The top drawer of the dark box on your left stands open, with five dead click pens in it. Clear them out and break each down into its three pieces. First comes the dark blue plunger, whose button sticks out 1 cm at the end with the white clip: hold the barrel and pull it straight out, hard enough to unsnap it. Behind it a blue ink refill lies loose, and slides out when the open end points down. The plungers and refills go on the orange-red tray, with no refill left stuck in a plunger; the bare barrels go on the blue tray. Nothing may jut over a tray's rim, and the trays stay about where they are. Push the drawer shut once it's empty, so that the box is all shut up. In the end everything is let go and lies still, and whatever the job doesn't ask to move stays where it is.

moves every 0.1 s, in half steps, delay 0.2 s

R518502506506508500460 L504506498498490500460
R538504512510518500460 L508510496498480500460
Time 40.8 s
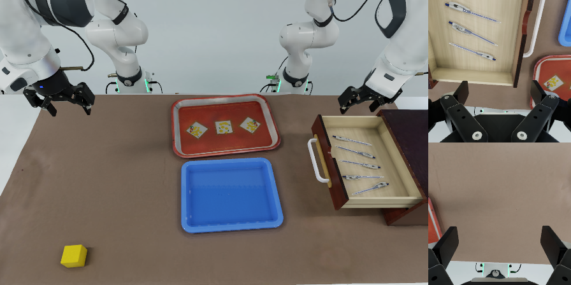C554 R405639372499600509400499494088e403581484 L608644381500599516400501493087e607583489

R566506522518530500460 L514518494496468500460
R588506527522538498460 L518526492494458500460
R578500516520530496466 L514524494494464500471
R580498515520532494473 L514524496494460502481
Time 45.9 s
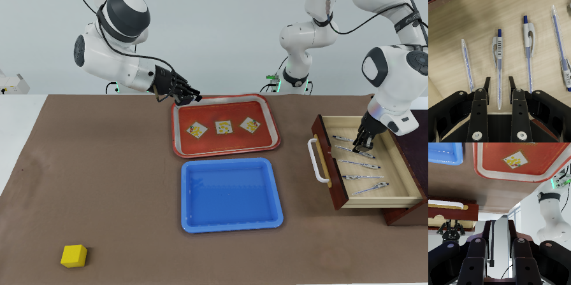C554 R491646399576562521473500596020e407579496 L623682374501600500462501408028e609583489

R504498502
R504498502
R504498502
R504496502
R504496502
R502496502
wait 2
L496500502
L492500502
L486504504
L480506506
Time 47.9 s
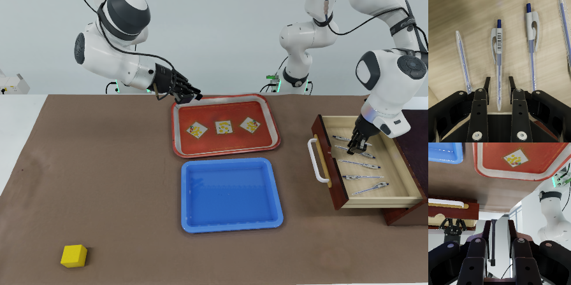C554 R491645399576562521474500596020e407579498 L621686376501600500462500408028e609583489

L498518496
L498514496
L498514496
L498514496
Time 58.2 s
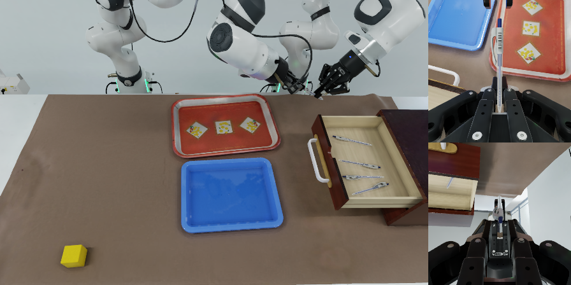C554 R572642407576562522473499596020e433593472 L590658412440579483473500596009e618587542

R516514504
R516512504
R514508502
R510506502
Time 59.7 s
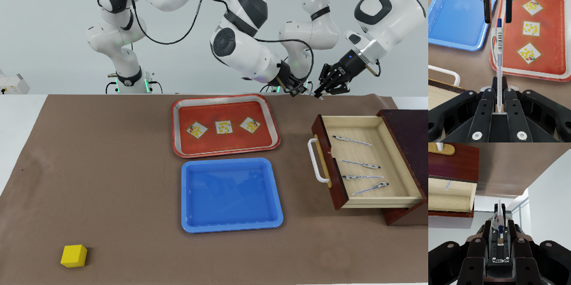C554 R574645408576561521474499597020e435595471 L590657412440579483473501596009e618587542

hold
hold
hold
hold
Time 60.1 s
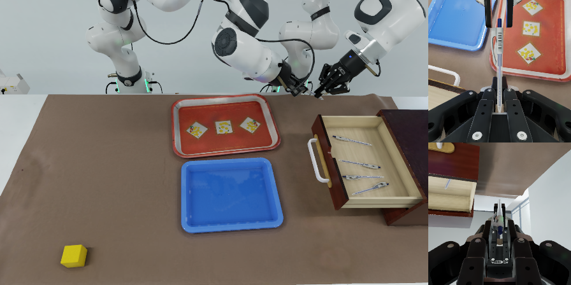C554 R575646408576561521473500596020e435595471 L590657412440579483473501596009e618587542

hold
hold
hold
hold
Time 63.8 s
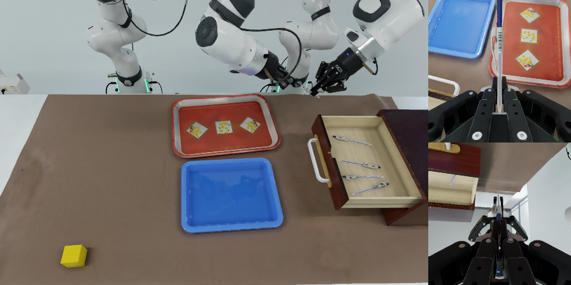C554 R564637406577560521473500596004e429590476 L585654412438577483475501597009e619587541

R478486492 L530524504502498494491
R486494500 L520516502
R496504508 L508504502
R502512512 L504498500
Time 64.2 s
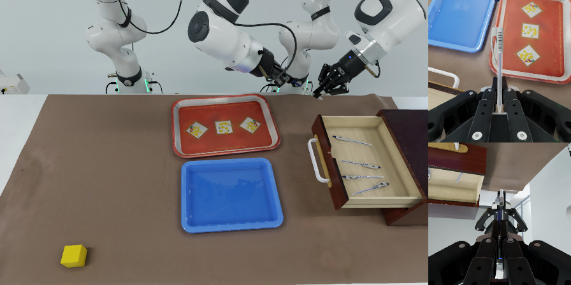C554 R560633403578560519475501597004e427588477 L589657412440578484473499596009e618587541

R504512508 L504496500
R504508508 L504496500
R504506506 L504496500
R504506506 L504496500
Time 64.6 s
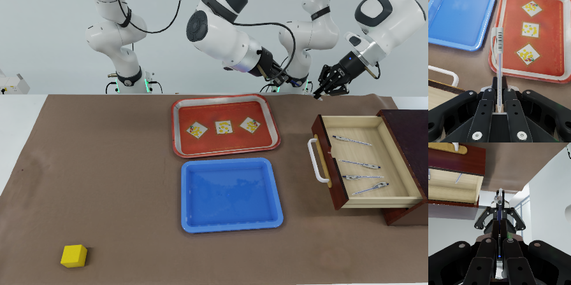C554 R560633403577560520475501597004e427588477 L589658412440578484473498596009e618586540

R504506506 L504494500
R504506506 L502494500
R504506506 L502494500
R504504506 L502494500
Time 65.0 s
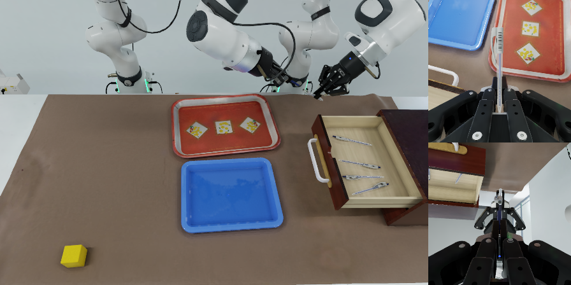C554 R560633404577560520474501597004e427588477 L590658412440578484473499596009e618586540

R504504504 L502494500
R504502502 L500494500
R504502500 L500494500
R504502500 L500494500
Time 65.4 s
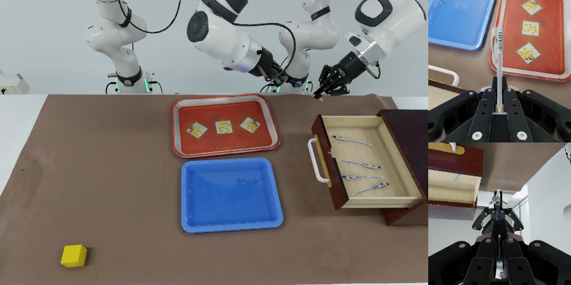C554 R560633404577560521474500596004e427588477 L590658412440579484474499596009e618586540

R504502500 L500494500
R504502500 L500494500
R504502500 L500494500
R504502498 L500494502
R502502498 L498494502
R502502496 L498496504
R502502496 L498496504
R502502496 L498496504
R480518502 L498496504
R460536510500502500496 L498496504
R438550518500504498496 L484498504500500496491
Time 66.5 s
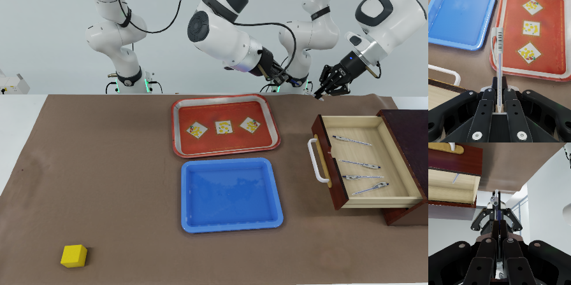C554 R560633405577560521473500596004e427588477 L590658412440579484474500596009e618586540

R422554524500506500496 L472500504502502492491
R412554527498508500496 L460502504502502488491
R432536522496508500496 L466504504504498490491
R432536524496510502496 L454506504506498486491
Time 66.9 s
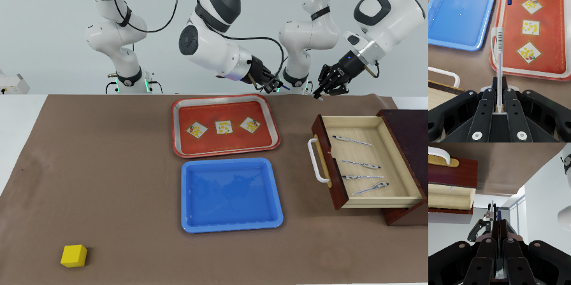C554 R555640406578559523473499596004e424587479 L589658412441579484475501597009e618586540

R430540524496510500496 L444510506506498484491
R424548524496510500496 L432512506508500480491
R438536516496508500496 L444510504506500484491
R434538516496508502496 L444518506506500484491
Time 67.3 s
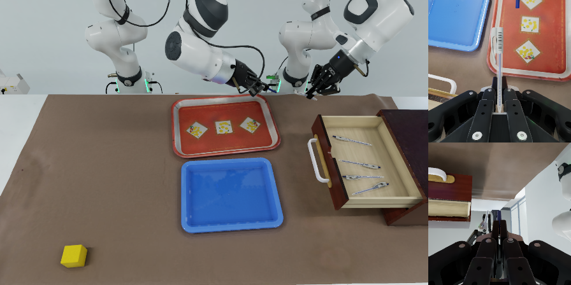C554 R544648410579558521475498597004e419583486 L582659412448584486477501597009e616586540

R430538518496508500496 L444524506508500482491
R422546520496510500496 L436530510508500480491
R438534516496508500496 L446528506508500484491
R434536518496508502496 L446536508508500484491
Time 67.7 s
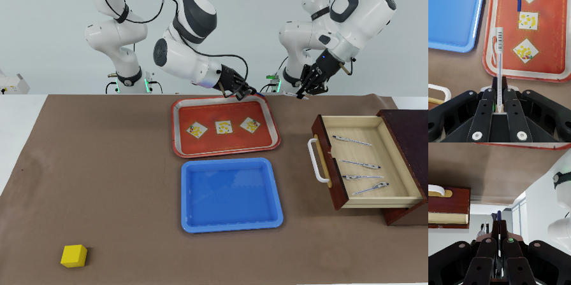C554 R537654412579558520476498597004e417581490 L576660413455588488478502598009e614586540

R432536520496508500496 L448546510510500482491
R424544522496508500496 L442556514510500478491
R440532516496508500496 L452550510510500484491
R436532518496508500496 L452554512510500484491
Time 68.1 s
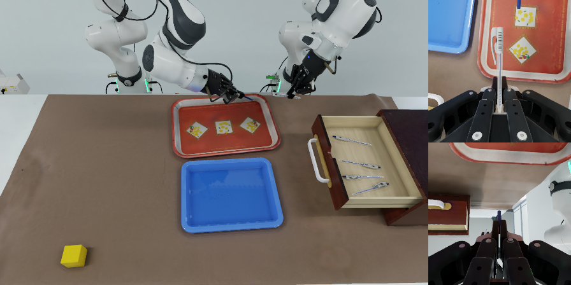C554 R528661415579558519478498598004e414580495 L569662416463592490480503598009e612586540

R434534520496508500496 L456558516510500482491
R426542522496508500496 L452566522510500478491
R440530516496508500496 L458556516508500484491
R438532518498508500496 L458558518508500484491
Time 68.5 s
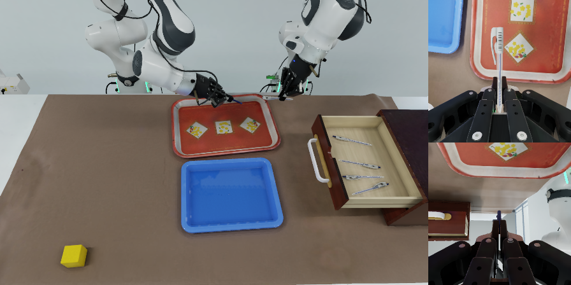C554 R519668418580557517480499598004e411579499 L563667418473596492482503598009e610585539

R434534520498506500496 L460562522508500482491
R426540524498506500496 L458570528510500480491
R442528518498506498496 L462558522508500486491
R440528522498506498496 L460560522508500484491
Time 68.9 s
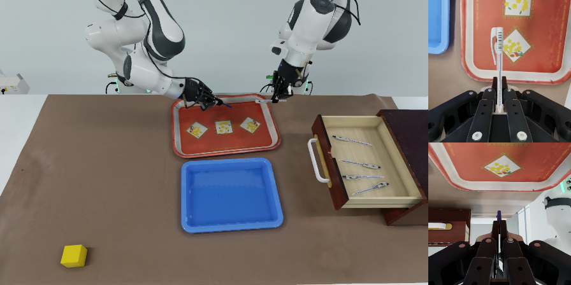C554 R509676420580558515483499599004e409578502 L558674422483598495484503599009e608584537

R438530524 L462564524508500482491
R430536528498504498496 L456570530508500480491
R444524522 L462560524508500486491
R444526524498504496496 L462560522508500486491
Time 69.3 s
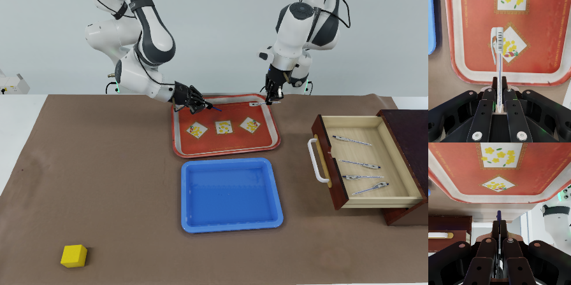C554 R500683423581558513485499599004e408578504 L555681426493600496486503599009e606583535

R442530524498504496496 L466562522508500486491
R434538526498506496496 L464566524508500482491
R448526522 L468556520508498488491
R454534520 L468558518508498488491
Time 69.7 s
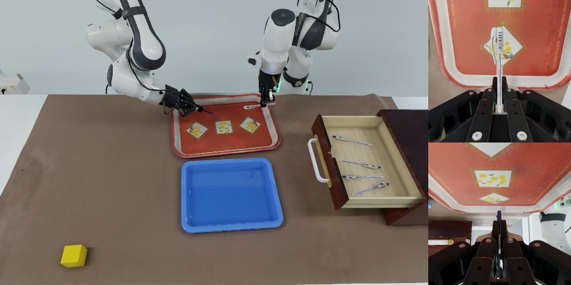C554 R491690425581557511487500599004e406578505 L551687429501600497487503599009e603583531

R462540516 L470558516508498488491
R464548516 L470558516508500486491
R476536510 L472548512506498490491
R486540502 L472544508506498492491
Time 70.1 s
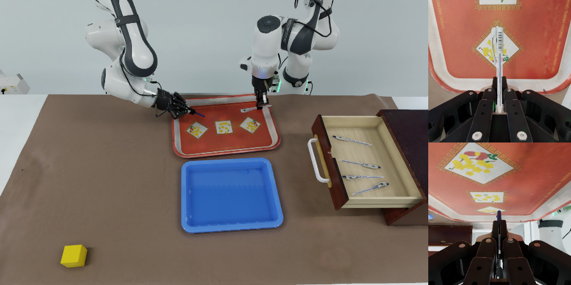C554 R483697428582557509488501599004e406578505 L549693431509600498488503599009e601582528

R496540496 L476542506506498492491
R500542494 L478540504508498492491
R500544494 L478540504508498494491
R500540490 L478538502508498494491
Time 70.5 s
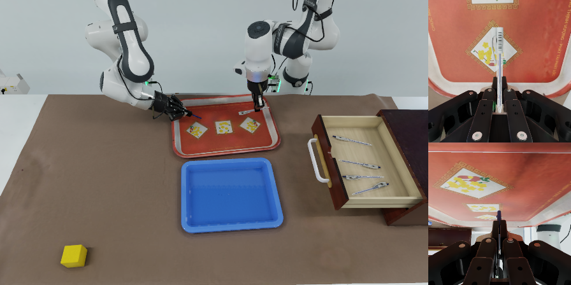C554 R481702430582556509489501599004e406578503 L548697433514599498490503599009e600581524

R500528488 L480532502506496496491
R502518486 L482532502506496496491
R502510484 L484532500506496496491
R504504482 L486534500506496494491
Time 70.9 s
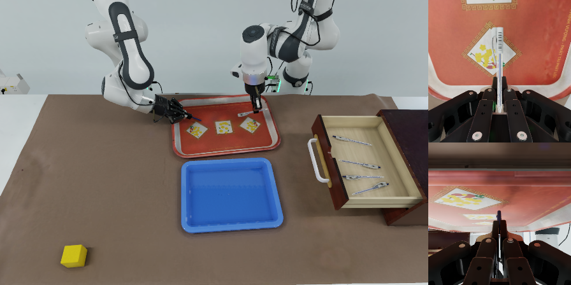C554 R480707431582556510488500599004e408579498 L547700433517599499491503600009e599581521

R504504482 L484538500506496494491
R504504482 L484536500506496496491
R504504482 L482532500506496498491
R504504482 L484526500506496498491
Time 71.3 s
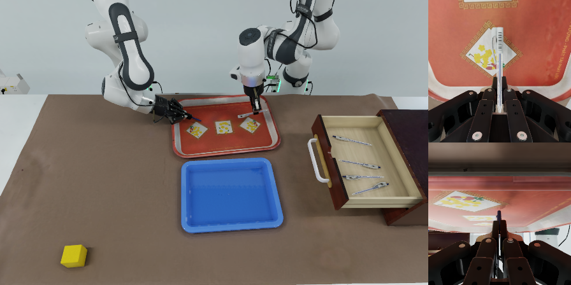C554 R480707432582556510488500599004e408579498 L547702433519598499491503600009e598581519

R504504482 L486520498506496500491
R502504484 L486518500506496500491
R502506488 L486518500506496500491
R502506494 L486518502506496500491
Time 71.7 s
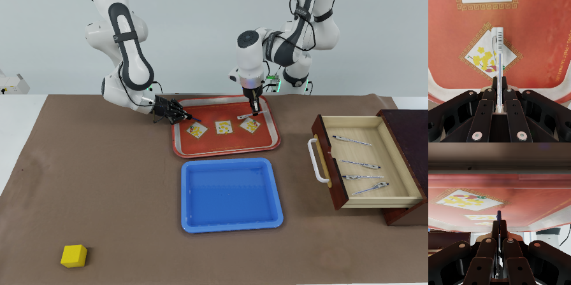C554 R480707431582556509488500599004e408579497 L547704433520598499491503600009e597581517

R502506496 L486518502506496500491
R502504498 L486518502506496500491
L486518502506496500491
L486518502506496500491
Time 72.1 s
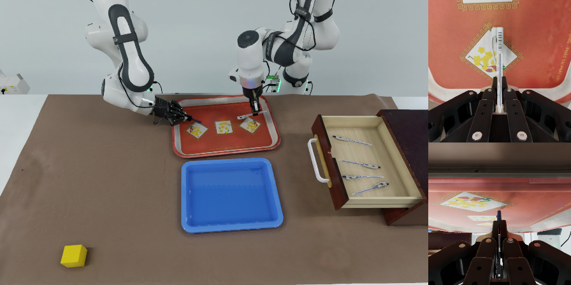C554 R480707429582556509489500599004e408579496 L547704433520598499491503600009e597581517

L488518502506496500491
L490514500
L494508498
hold
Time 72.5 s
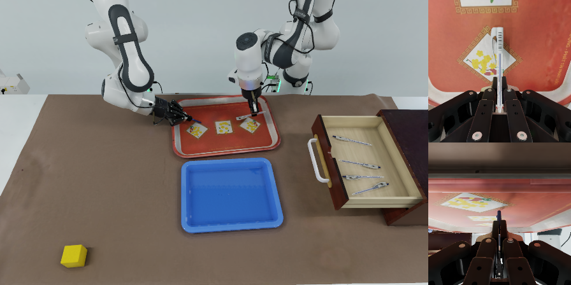C554 R480708429582556509489500599004e408579496 L546705433520598501490501599009e597581514

hold
L502496500
L504494502
L504496502
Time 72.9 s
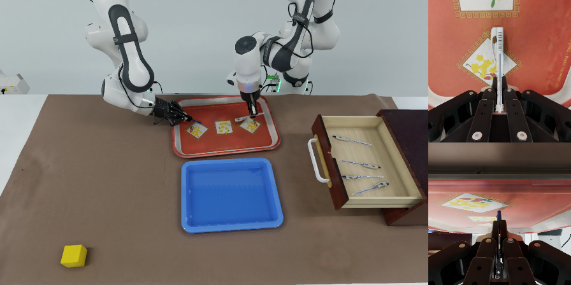C554 R480708429582556509489501599004e408579496 L545707433520598503489499599009e596581511

L504496502
L504496502
L504496502
L504496502
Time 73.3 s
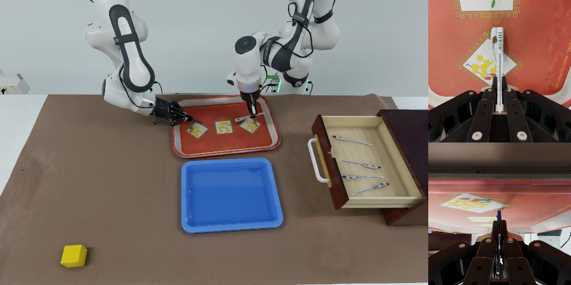C554 R481708429582556509489501599004e408579496 L545706433520598503489499599008e596581511

L504496502
R500500500502502500516 L500492502500500490491
R500500500502502500516 L496488502500500480491
R500500500502502500516 L484482502502500466491
R500500502500500500505 L472480500506500456491
R488484500 L462484496510498452491
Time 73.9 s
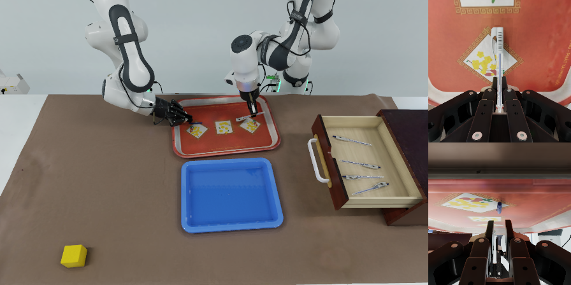C554 R481708429582556509489500599018e408579496 L546705433527596501490502599008e595581510

R478470500 L456490492514498450491
R462446498 L456498492516496454491
R448422502 L454504494516496456491
R454426510 L462510498514496468491
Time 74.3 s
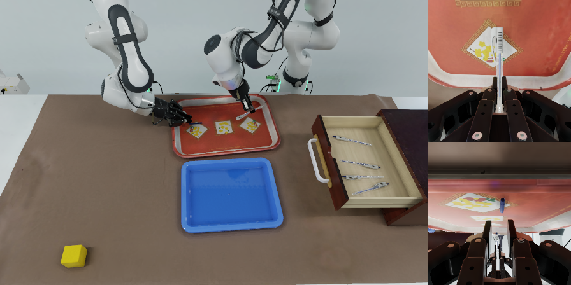C554 R480707428583556508490501599020e408579496 L544699433551586500491505599008e591582499

R448416514 L470508502512498476491
R440416522 L478504506510498478491
R448434528506498502500 L488502508508500484491
R442432530506498502500 L496498508506500490491
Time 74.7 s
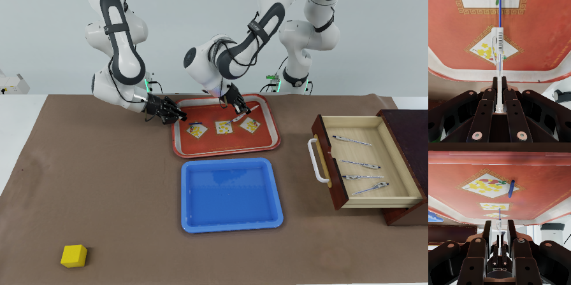C554 R475698424583555507490503599020e404578503 L539698431565576505489503599008e586588481

R438428532506498502500 L502498510506500494491
R446444532506498504500 L506498510506500496491
R442436530506498504500 L518490510506502498491
R438432532506498504500 L530482512504502502491
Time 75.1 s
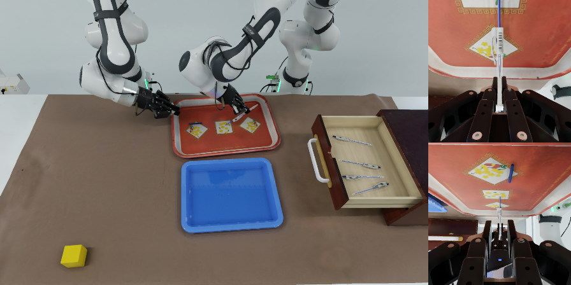C554 R470690423583555507490503599020e402578510 L539697431568573506489502599008e584590478

R448444532506498504500 L530482512
R460460530506498506500 L552472516504502506491
R474480530506498506500 L570464522504504512491
R482492530506498506500 L580460527506504516491
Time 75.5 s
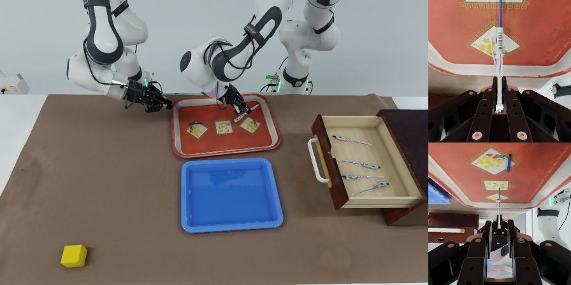C554 R463681423584554507490503599020e400578518 L541696431568573506488503599008e585589480

R482498530506498506500 L584458529504504516491
R482498530506498506500 L578462530502502514491
R482498530506498506500 L556476530502502512491
R482498530506498506500 L544484528502504510491
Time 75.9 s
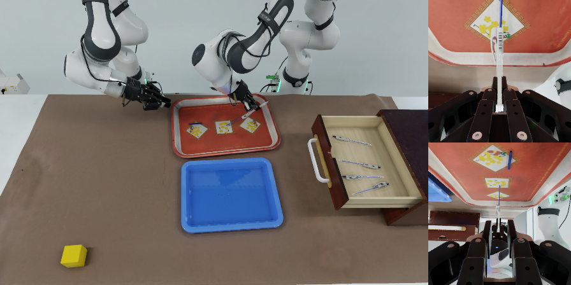C554 R462679423584554506491503599020e399579520 L548692431565575507488501599008e589585488

R482498530506498506500 L536492526504504510491
R484498528506498506500 L532496524506502510491
R490498522 L530496524506502512491
R496498516 L528494522506502512491
